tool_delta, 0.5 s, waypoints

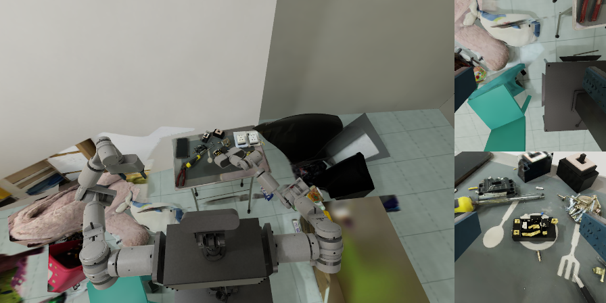R -64 1245 808, -43 61 66, 84 0 55, 88. L -480 1062 543, 3 100 4, 100 -4 5, 94. Camera 1338, -1 84 55, 100 1 0

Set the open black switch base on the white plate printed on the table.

done
